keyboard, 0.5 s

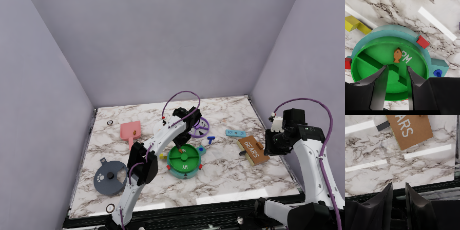R 414 678 360, 4 91 41, 100 0 -8, 20. L 22 765 453, -24 94 24, 73 1 68, 28. Camera 882, -2 76 65, 100 2 0

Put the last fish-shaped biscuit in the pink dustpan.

L> f28 w2 i1 e9 l1
